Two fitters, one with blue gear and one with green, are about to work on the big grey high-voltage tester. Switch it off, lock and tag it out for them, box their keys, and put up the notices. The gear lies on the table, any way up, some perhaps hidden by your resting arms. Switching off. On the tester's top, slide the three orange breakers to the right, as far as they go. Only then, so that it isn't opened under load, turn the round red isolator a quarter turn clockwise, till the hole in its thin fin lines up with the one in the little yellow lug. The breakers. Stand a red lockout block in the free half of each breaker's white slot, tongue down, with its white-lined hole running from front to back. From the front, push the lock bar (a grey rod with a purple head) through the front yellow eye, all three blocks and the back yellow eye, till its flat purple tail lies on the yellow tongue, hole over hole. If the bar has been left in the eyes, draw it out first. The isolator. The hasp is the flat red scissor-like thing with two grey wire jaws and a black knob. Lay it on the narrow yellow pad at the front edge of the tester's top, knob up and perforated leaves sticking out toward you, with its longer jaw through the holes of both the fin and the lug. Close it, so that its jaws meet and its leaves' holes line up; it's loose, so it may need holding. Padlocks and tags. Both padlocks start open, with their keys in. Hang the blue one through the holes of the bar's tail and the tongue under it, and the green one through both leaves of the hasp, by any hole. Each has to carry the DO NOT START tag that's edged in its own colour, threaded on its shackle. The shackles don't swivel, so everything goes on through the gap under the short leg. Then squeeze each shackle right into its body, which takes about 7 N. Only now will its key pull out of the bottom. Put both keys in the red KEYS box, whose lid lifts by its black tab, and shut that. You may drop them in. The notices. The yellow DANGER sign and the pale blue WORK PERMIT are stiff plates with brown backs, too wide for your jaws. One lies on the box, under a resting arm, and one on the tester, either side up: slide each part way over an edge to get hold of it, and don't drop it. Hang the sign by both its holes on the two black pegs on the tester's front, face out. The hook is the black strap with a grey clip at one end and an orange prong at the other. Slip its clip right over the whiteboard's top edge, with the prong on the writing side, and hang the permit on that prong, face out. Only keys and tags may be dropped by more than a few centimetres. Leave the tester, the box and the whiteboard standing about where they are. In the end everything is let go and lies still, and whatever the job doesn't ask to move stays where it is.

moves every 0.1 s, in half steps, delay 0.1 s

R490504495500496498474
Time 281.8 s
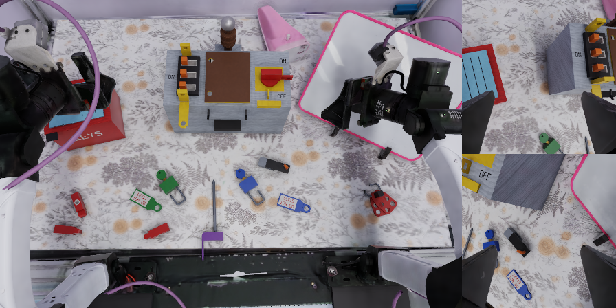C572 R561675335444561556583540539088 L433647336518547586596474494088

R483510491500490494474
R463522482501480488480
R444532470501470484500
R430542459499460478500
R429552451500456474500
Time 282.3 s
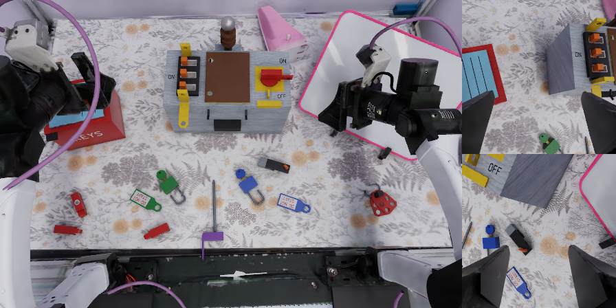C572 R556676333442563552581536547063 L433647336518547586596474494088

R454548461499468480500
R459550459499468478500
R459552457502466476500
R447554449502458474500
R440560440502452472500
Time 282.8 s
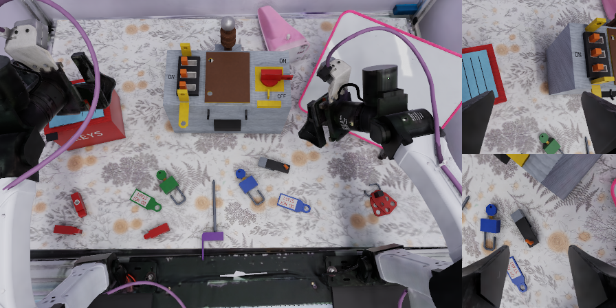C572 R543683325439570537570525567063 L433647336518547586596474494088

R450564443502452472500
R455564445504452470500
R459568451506452470500
R459570455506452470500
R462578473508456468500
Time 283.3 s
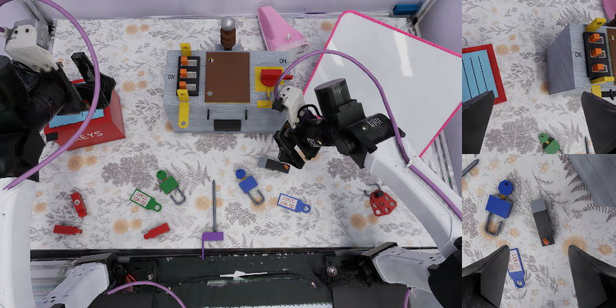C572 R531692316442579521550514586063 L433647336518547586596474494088

R469580490510462471500
R480564501510472477500
R483548517513480485500
R484536523515486491500
R482532525514488493500
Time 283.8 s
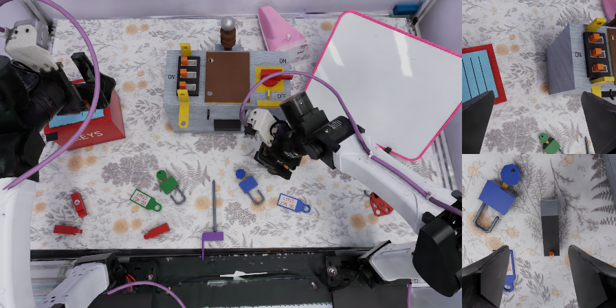C572 R527704314451586513536506593063 L433647336518547586596474494088

R481530523512488495500
R483524517510490495500
R485520515508492499500
R485518511508494501500
R485518511506496502500
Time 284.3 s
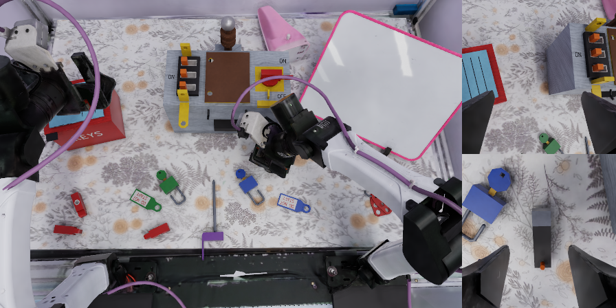C572 R526708316453587514532502595063 L433647336518547586596474494088

R486520507506496500500
R488526503
R492522499
R494518498
R496512498
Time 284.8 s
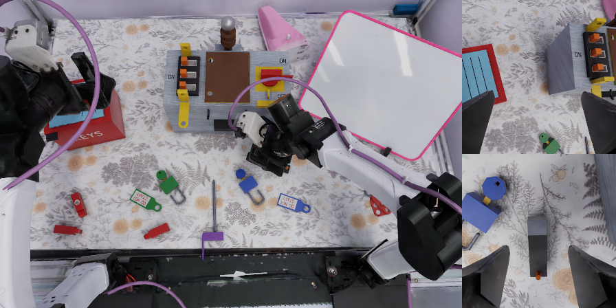C572 R524710317453587516532500595063 L433647336518547586596474494088

R496512498
R496512496
R496512496
R498510496
R498508498
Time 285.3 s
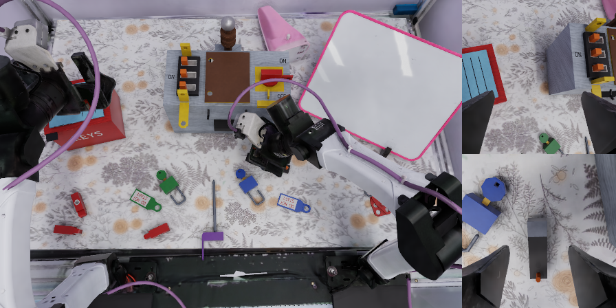C572 R524711317453587516531500595063 L433647336518547586596474494088

hold
hold
hold
hold
hold
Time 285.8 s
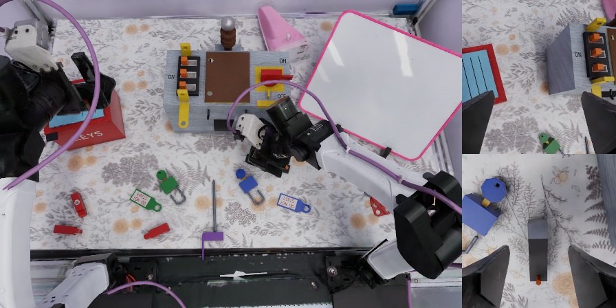C572 R523712317453587516531499595063 L433647336518547586596474494088

R496514500
R492528501
R492526501
R490528503
R490520505
R488518507
R490518505
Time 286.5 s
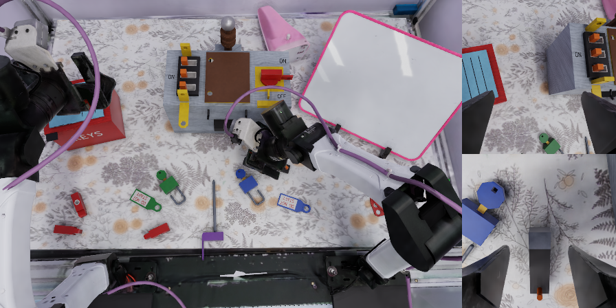C572 R522717317453587515529500596063 L433647336518547586596474494088

R492516505
R492514505
R494514506
R492514503
R492514503
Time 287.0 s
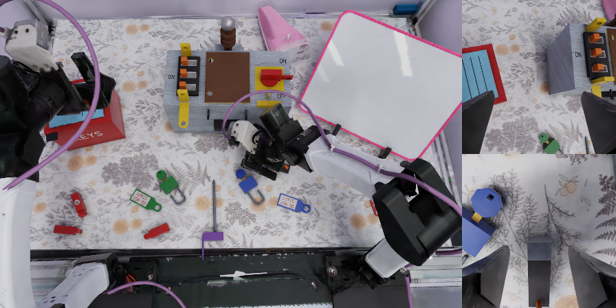C572 R521721318453587515529499596063 L433647336518547586596474494088

R494508504
R496504504
hold
hold
hold
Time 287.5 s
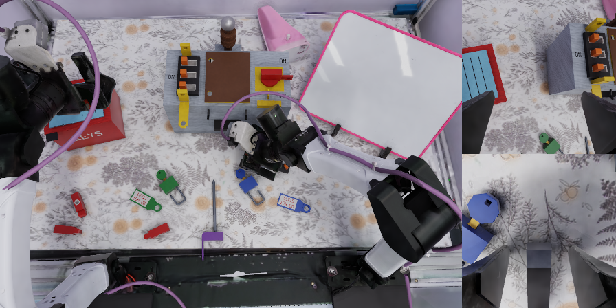C572 R520722318453587515529499596063 L433647336518547586596474494088

hold
hold
hold
R500500500500502502460
R500500500500500502460
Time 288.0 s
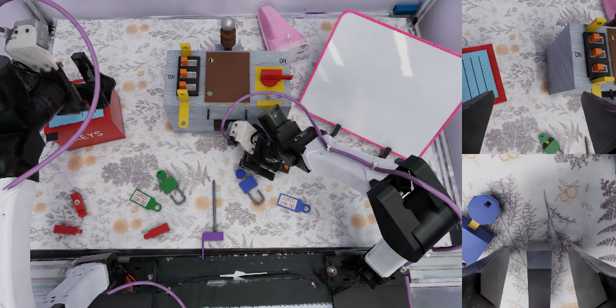C572 R520722318453587515530499595058 L433647336518547586596474494088

R502500500500500502460
R502498500500500502488
R502500498500500500489
R502500498500500500490
R500500498500498500490
R502482498
R502464498
R502440498
R500416498
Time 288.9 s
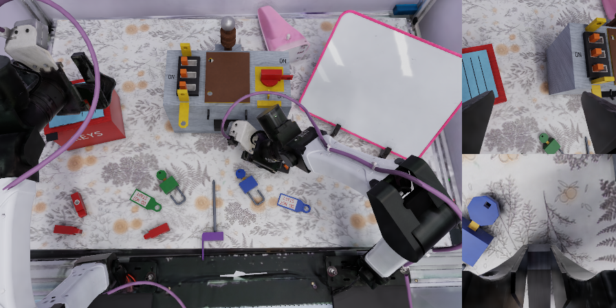C572 R521722317454587515530500595024 L433647336518547586596474494088

R510386503504506504490
R524370506506512504490
R553374515510526503490
R576384527510538501490
R584406541512546499490
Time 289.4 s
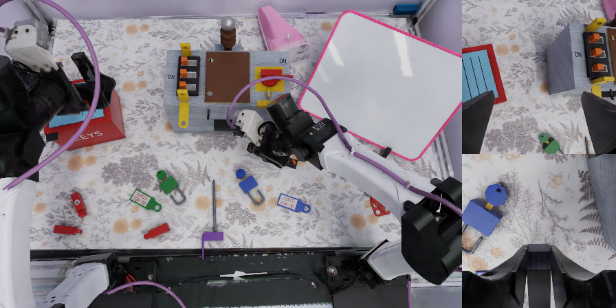C572 R525703319452585522538497592024 L433647336518547586596474494088

R583422549514548497490
R561440544512538497490
R555442550516538499490
R556440558518540501490
R547442551518534501490
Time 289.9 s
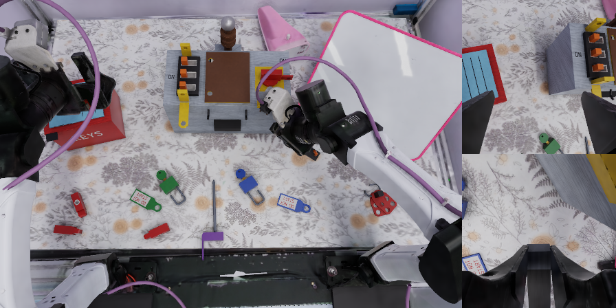C572 R537697326460585536558493581024 L433647336518547586596474494088

R548434563524536504490
R546428571528536504490
R542430571528532504490
R545422581532536506490
R547418585534536506490
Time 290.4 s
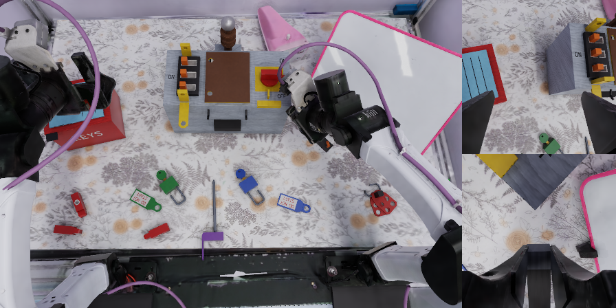C572 R547692335470582549574487566024 L433647336518547586596474494088

R543420579532534506490
R549416583534536506490
R551416585536538506490
R547422577532534506490
R553422578534536506490
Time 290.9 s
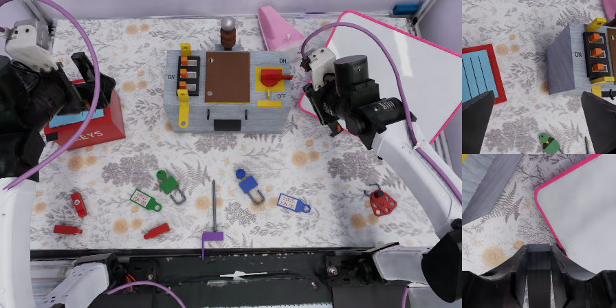C572 R556685345479574564586482548024 L433647336518547586596474494088

R557420580534538506490
R551426573532534506490
R559424574534536506490
R563422574534538506490
R558426568532534506490
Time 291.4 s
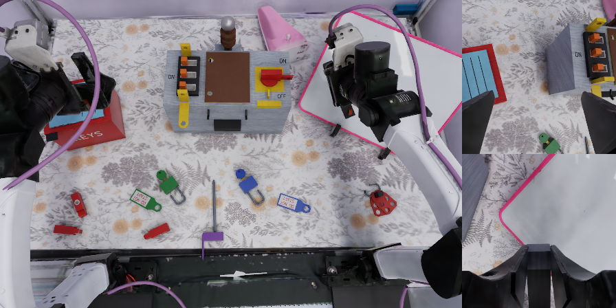C572 R565678354489566574593480531024 L433647336518547586596474494088

R564420570534536506490
R568418568536538506490
R564420562534536506490
R576412563538540506490
R586402564542542507490
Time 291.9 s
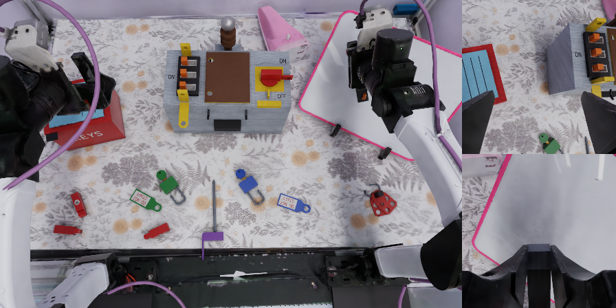C572 R577671363504556583598481508024 L433647336518547586596474494088

R600392563546548507490
R608386561548550507490
R605388553548548507490
R599394546546546507490
R582406537540538507490
